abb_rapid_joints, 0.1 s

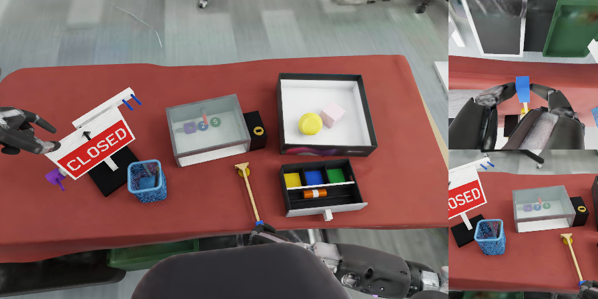R joints -17 -48 60 -125 104 -21 37, 215 -120 24, 55 3 -84, -1 100 2, 18, tips 19 17 141, 20 61 144, 4 36 88, -12 31 84, -31 31 83. L joints -73 77 -66 -80 46 40 -31, 438 285 266, 14 -64 -75, 92 37 -14, 31, tips 14 17 140, 13 71 146, 15 37 84, 30 31 80, 47 27 75. Camera 98 -6 766, 46 -7 -89, -16 -99 -1
T_ROB_R: MoveAbsJ [-16.9,-48.5,59.6,-124.7,104.3,-21.3,36.9], vmax, fine, tool0;
T_ROB_R: g_MoveTo 17.7;
T_ROB_R: Set_thumb [19.1,17.1,140.8];
T_ROB_R: Set_index [20.1,61.0,144.2];
T_ROB_R: Set_middle [4.3,36.2,87.6];
T_ROB_R: Set_ring [-12.2,30.8,84.1];
T_ROB_R: Set_little [-30.7,30.5,82.9];
T_ROB_L: MoveAbsJ [-73.2,76.6,-65.6,-79.5,46.4,39.7,-30.7], vmax, fine, tool0;
T_ROB_L: g_MoveTo 30.6;
T_ROB_L: Set_thumb [13.6,16.7,140.4];
T_ROB_L: Set_index [12.8,71.2,146.0];
T_ROB_L: Set_middle [14.5,37.0,84.0];
T_ROB_L: Set_ring [29.7,30.7,80.0];
T_ROB_L: Set_little [46.7,27.0,75.1];

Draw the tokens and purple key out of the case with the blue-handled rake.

T_ROB_R: MoveAbsJ [-15.7,-49.2,60.4,-126.0,105.2,-20.6,37.4], vmax, fine, tool0;
T_ROB_R: g_MoveTo 0.0;
T_ROB_R: Set_thumb [19.0,16.8,140.8];
T_ROB_R: Set_index [20.1,60.8,144.1];
T_ROB_L: g_MoveTo 34.7;
T_ROB_L: Set_thumb [13.6,17.3,140.4];
T_ROB_L: Set_index [12.8,71.0,146.0];
